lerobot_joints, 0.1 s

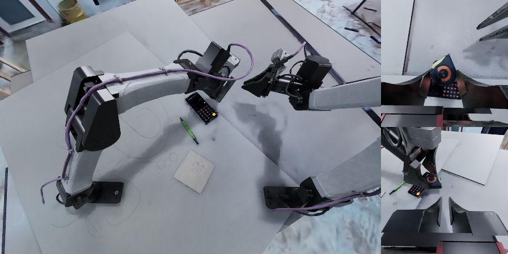R joints -1 111 48 42 -65 -16, 414 -212 110, 42 89 -15, 90 -43 -5, 18. L joints -48 137 112 -21 -2 -1, 407 -94 76, 49 -49 -72, -71 -70 -1, 67. Camera 37 -7 566, 38 3 -92, 3 -100 -2
{"right_j1.pos": -1.4, "right_j2.pos": 110.7, "right_j3.pos": 47.7, "right_j4.pos": 42.1, "right_j5.pos": -64.8, "right_j6.pos": -16.1, "right_grip.pos": 21, "left_j1.pos": -48.2, "left_j2.pos": 136.8, "left_j3.pos": 112.0, "left_j4.pos": -21.2, "left_j5.pos": -2.4, "left_j6.pos": -1.5, "left_grip.pos": 77}

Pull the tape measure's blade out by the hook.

{"right_j1.pos": 0.5, "right_j2.pos": 111.5, "right_j3.pos": 48.6, "right_j4.pos": 45.3, "right_j5.pos": -60.9, "right_j6.pos": -14.1, "right_grip.pos": 21, "left_j1.pos": -47.6, "left_j2.pos": 138.0, "left_j3.pos": 117.7, "left_j4.pos": -21.4, "left_j5.pos": 0.2, "left_j6.pos": 0.5, "left_grip.pos": 31}
